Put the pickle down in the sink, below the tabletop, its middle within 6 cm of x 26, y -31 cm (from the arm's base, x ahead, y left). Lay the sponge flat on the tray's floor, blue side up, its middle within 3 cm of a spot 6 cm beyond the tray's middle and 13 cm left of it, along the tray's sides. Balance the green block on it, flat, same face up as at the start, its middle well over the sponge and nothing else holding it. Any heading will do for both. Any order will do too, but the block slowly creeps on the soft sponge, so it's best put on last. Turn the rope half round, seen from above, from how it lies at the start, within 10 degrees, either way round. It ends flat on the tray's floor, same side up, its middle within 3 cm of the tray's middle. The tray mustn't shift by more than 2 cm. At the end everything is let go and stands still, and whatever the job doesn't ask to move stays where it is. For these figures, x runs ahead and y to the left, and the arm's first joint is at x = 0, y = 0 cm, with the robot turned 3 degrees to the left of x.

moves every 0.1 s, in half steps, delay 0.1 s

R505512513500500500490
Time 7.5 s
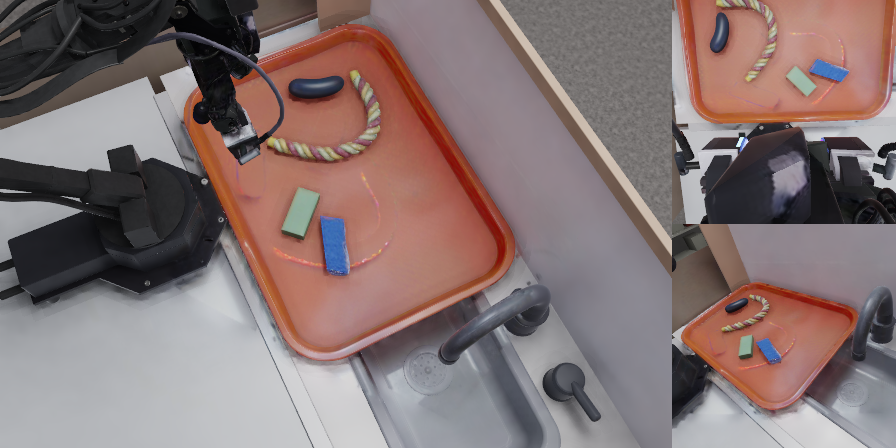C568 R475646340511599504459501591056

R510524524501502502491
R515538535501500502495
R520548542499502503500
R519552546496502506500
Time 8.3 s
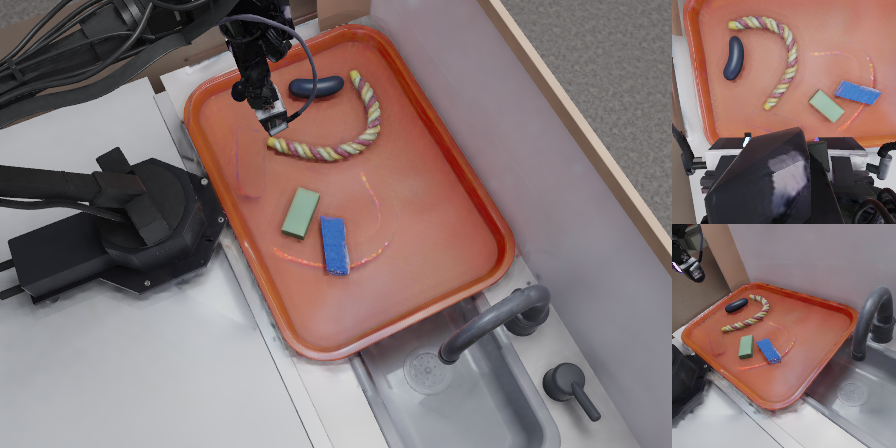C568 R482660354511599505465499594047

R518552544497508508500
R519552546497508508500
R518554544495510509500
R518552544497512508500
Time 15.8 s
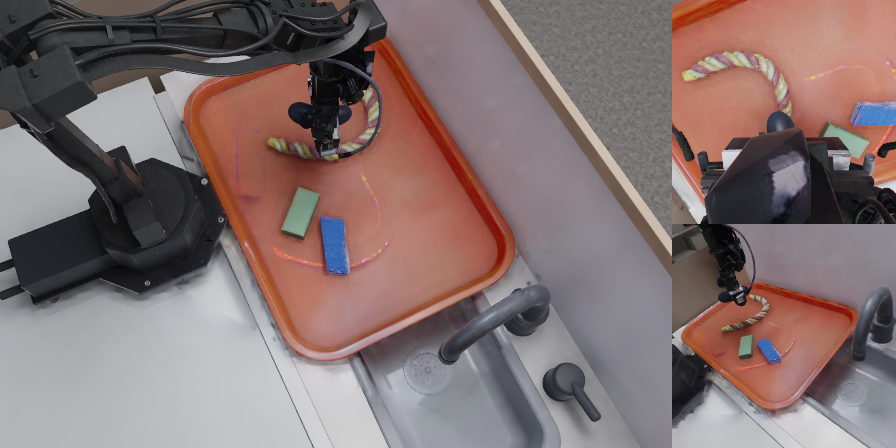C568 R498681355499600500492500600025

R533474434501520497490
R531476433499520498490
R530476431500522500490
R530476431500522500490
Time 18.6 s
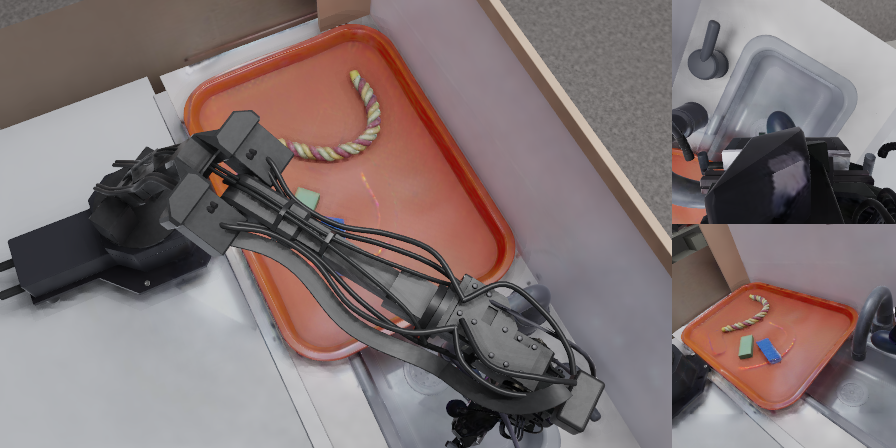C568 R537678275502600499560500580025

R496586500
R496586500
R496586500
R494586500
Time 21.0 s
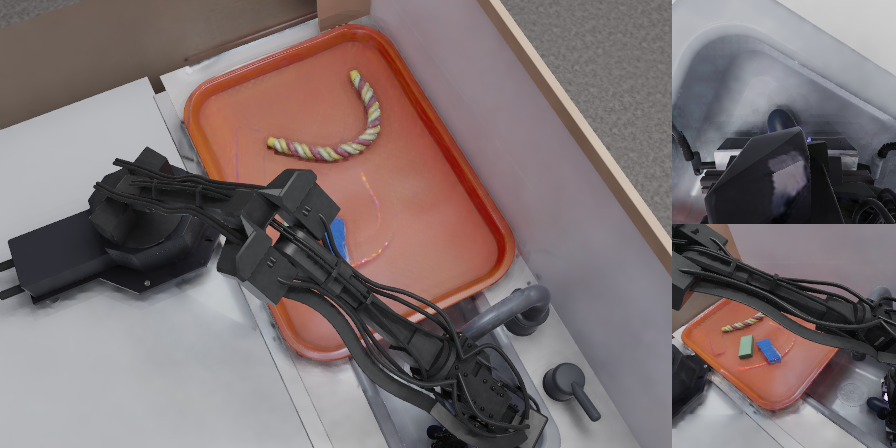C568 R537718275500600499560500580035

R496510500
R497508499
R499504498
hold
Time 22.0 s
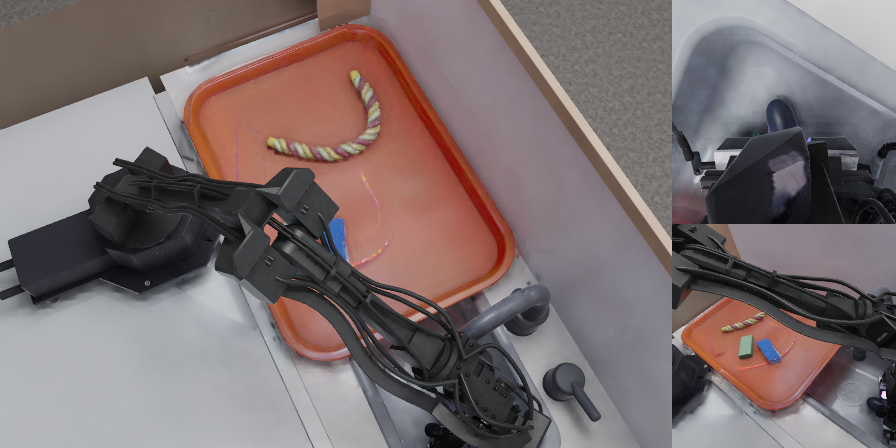C568 R535713276496600502560501580035

R509364496498500494500
R506366498
R506368498
R504384500
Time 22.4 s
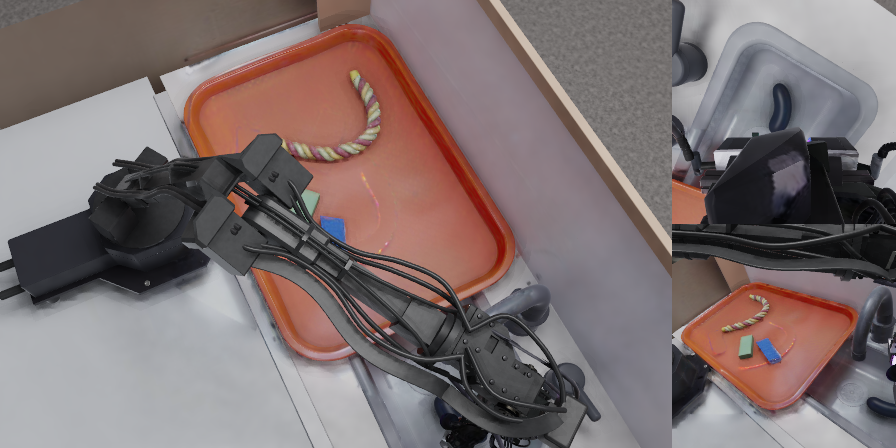C568 R536688275497600501560501580035

R504400500498496494500
R495422509498480496516
R490434517499466498516
R481452532499460498508
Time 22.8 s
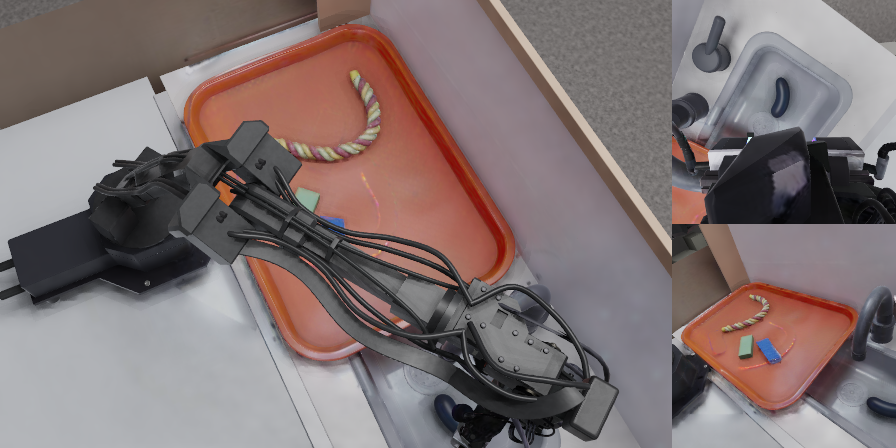C568 R536672275498600501553500585046

R475468543499460498500
R467478551499460498500
R467488551499460498500
R468490554499460498500
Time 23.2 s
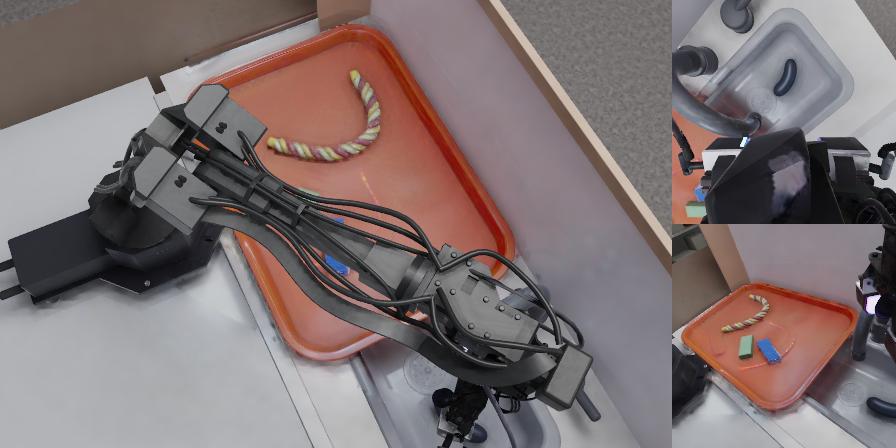C568 R529667281498600501529499596050

R468490554499460498500
R468490552499458498500
R468490552499458498500
R466492553497460499500
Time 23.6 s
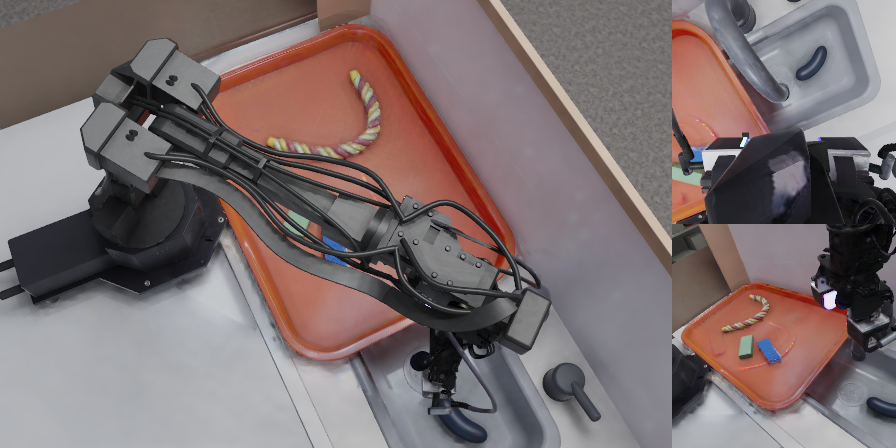C568 R523667290498600502500498600050

R466492553499460498500
R468492552498458496500
R468494552498458496500
R467498551499458498500
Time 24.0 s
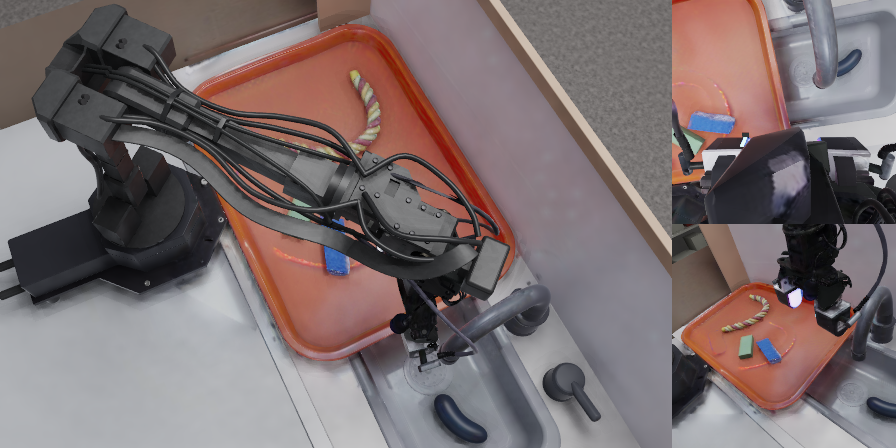C568 R516667300498600501472498596050

R467502551499458498500
R468510548499458498500
R469516545499458498500
R471524540497458499500
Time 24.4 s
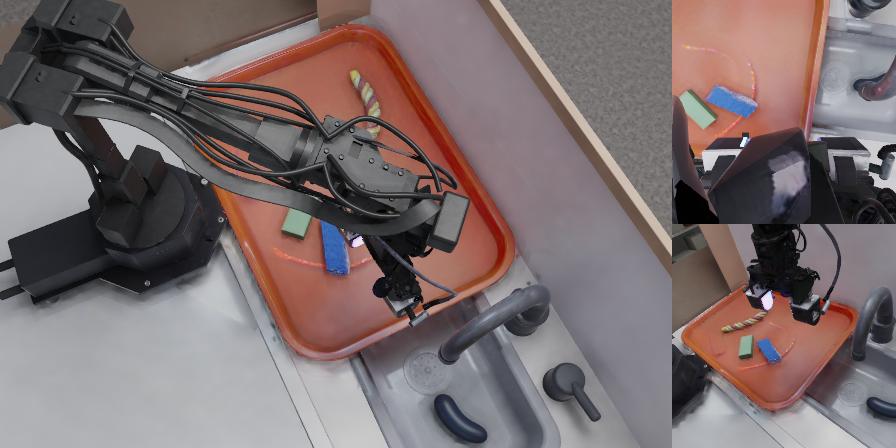C568 R510670309498600502445498583050

R472530538497458499500
R474536537499458498500
R477538533499458498500
R486520519500476500500
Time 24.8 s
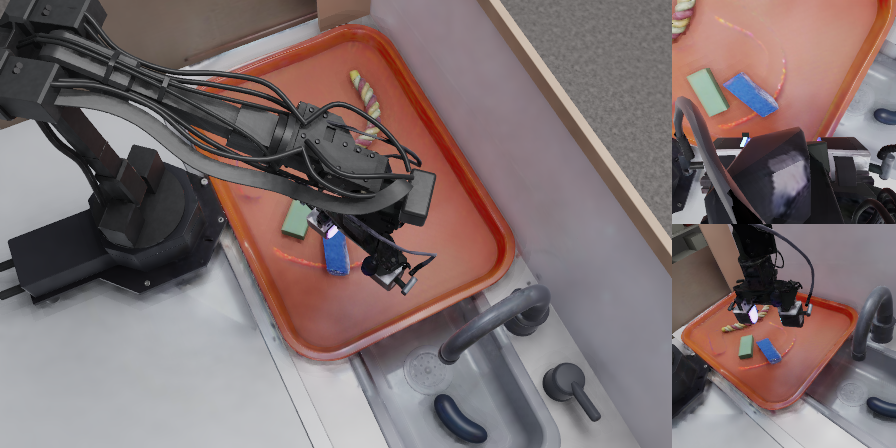C568 R505677315499600501423499564050

R489516515500474500500
R489520515499464498500
R489514515500476500500
R492510512499476498500
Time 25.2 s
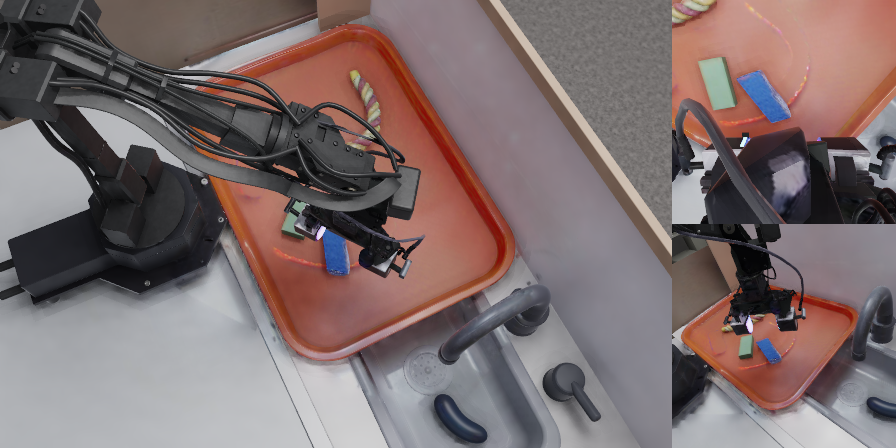C568 R502682318498600501412498548050

R494512511498464496500
R493508509497476499500
R495506509500476500500
R495508509499464498500
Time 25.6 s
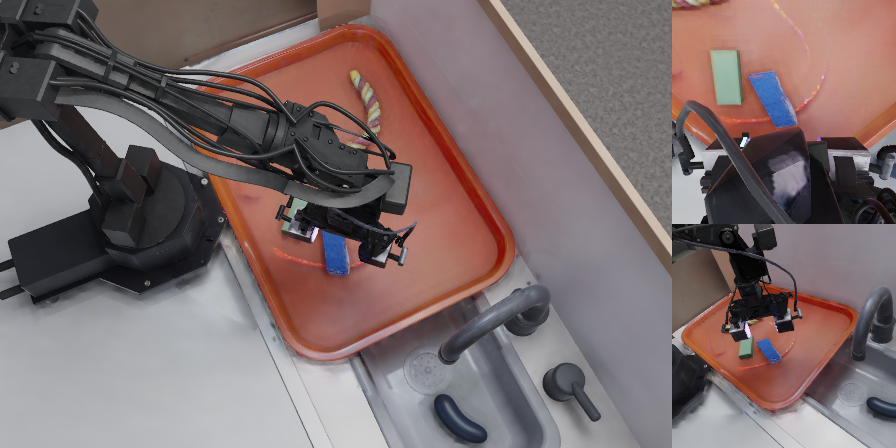C568 R501684320498600501405498531050

R496506506499476498500
R494504507500474500500
R495506509499462498500
R495510509499464498500
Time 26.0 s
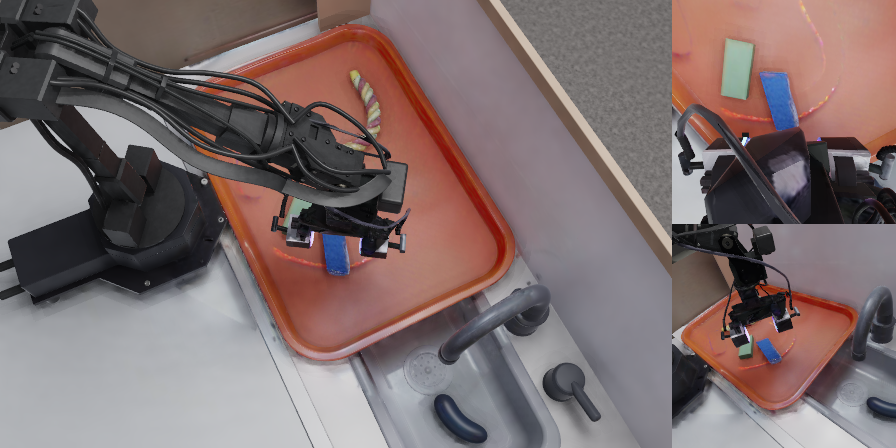C568 R500686320498600501401498510050

R495508509499466498500
R496502506499478498500
R498500505500492500500
hold
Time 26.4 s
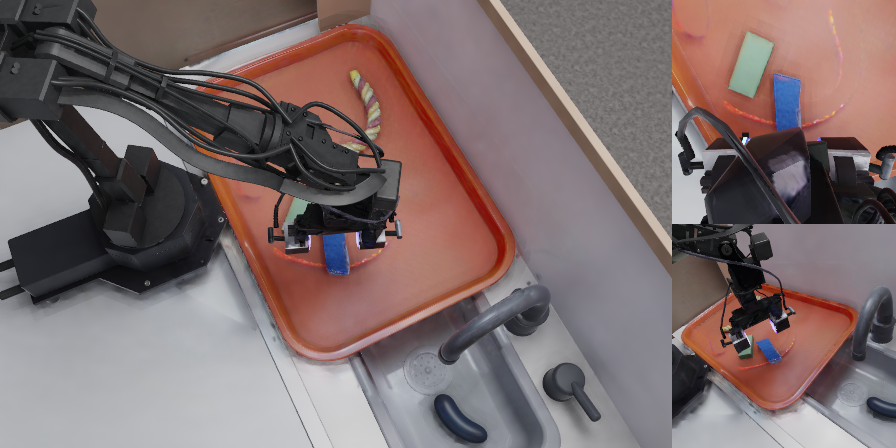C568 R500688321498600501400498493050

hold
R502496504
R502496504
hold
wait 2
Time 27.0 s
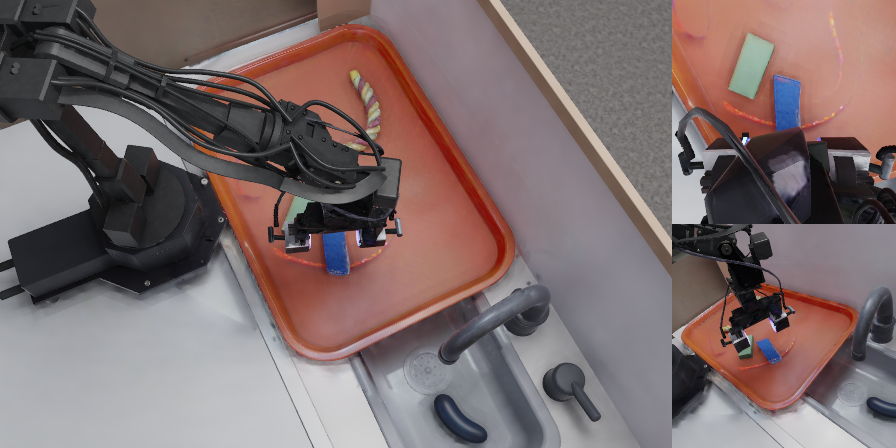C568 R500688322498600501400499492050

hold
hold
R498518496
R501534493
R498554494
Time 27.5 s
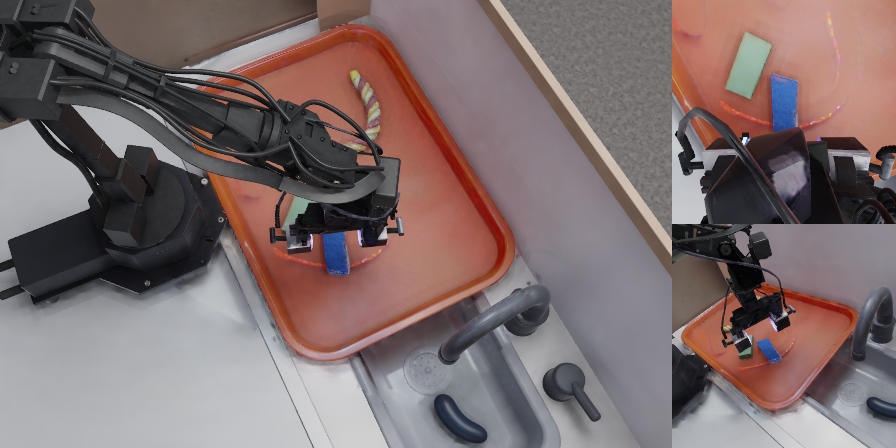C568 R501688322501600500400501491050

R496568495499500503500
R492564497
R491552499
R491538499
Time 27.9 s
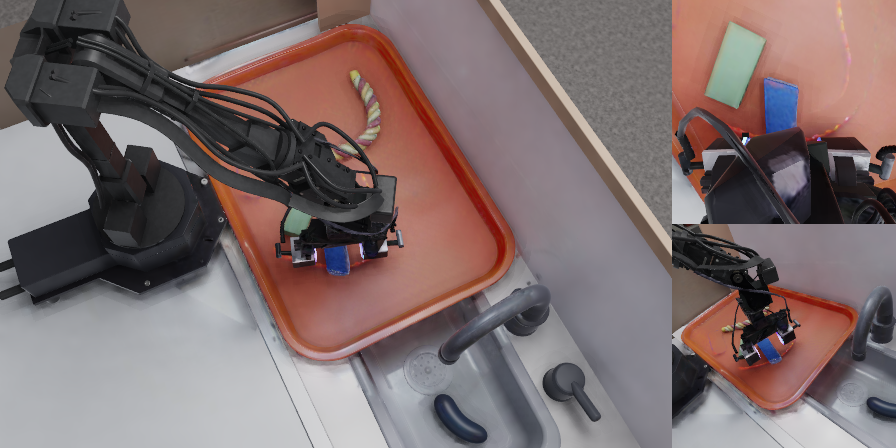C568 R501699322503600500401502489050

R494526500
R497516499501502502460
R497510499499500503460
R496506500499502503464
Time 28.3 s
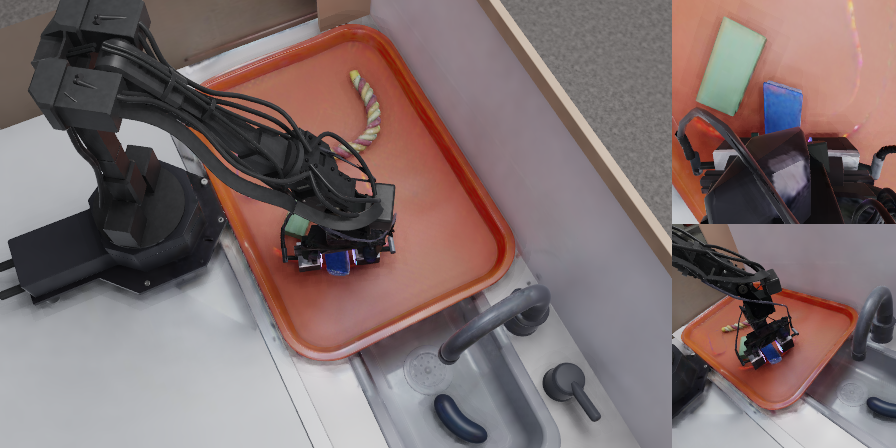C568 R501703322502600500401502489027

R497506499501502502482
R497506497501502502485
R497504499501502502485
R498504501501500502485
R501492502
R505480502
R504454500
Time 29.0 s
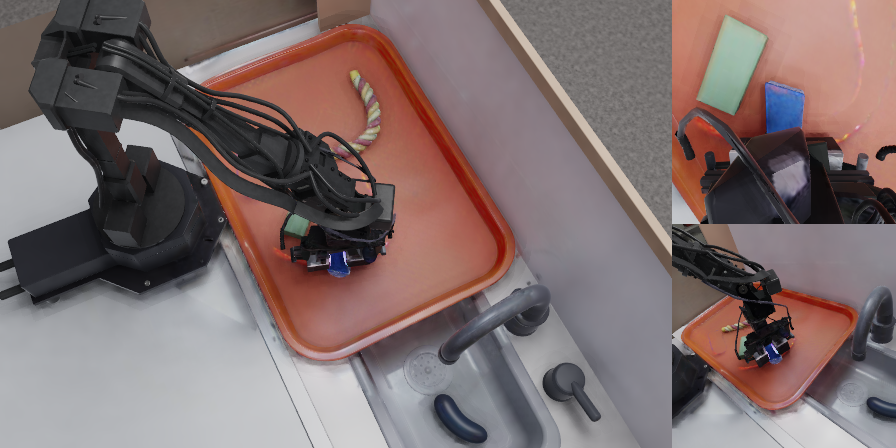C568 R500703322501600500401501488015

R503434501
R508432499
R508442499
R504466500
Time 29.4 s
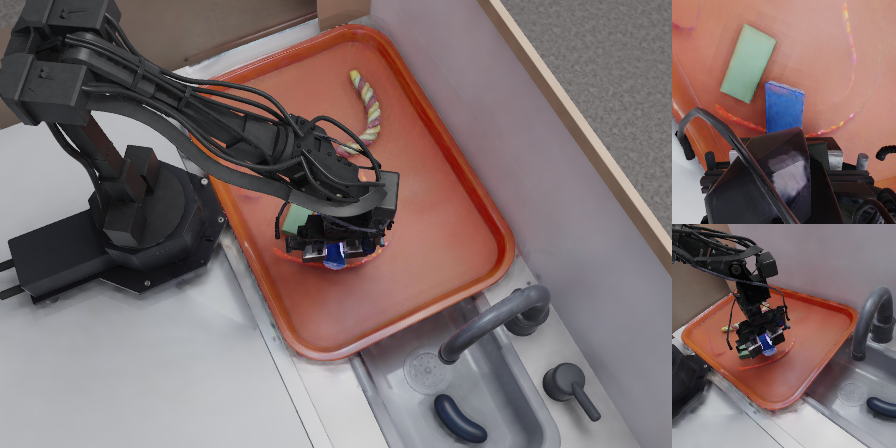C568 R500694321498600499401498489015

R504482500
R502490499
R502492499
R500492500
R500492500
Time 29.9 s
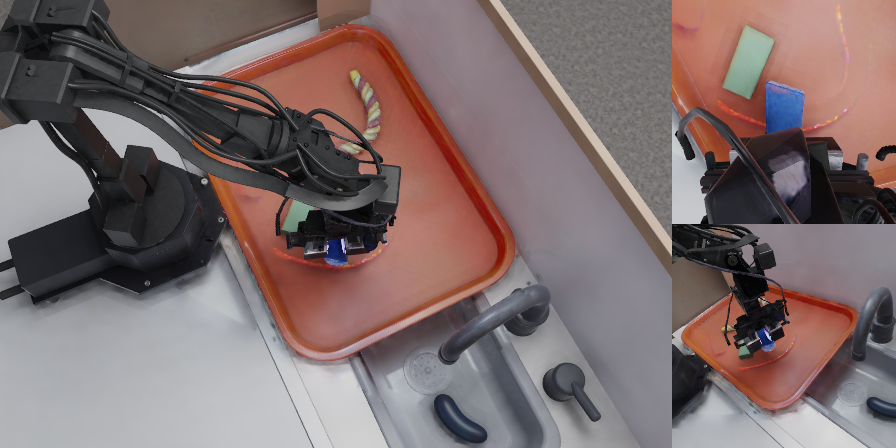C568 R500692321499600499401498489015

R501494502
R503496501
hold
hold
